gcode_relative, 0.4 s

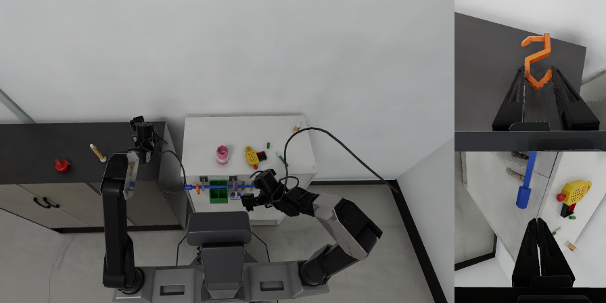R 281 -160 80, 57 14 -81, 78 23 59, 4. L 585 329 51, 82 26 -50, 30 -95 0, 28. Camera -81 -7 958, 52 -3 -86, -4 -100 1

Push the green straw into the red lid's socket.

T1 G91 G1 X23.0 Y-23.6 Z-1.3 A7.3 B5.3 C-11.6 S35.1
T2 G91 G1 X-43.5 Y-31.1 Z5.3 A-8.2 B2.5 C0.4 S0.0
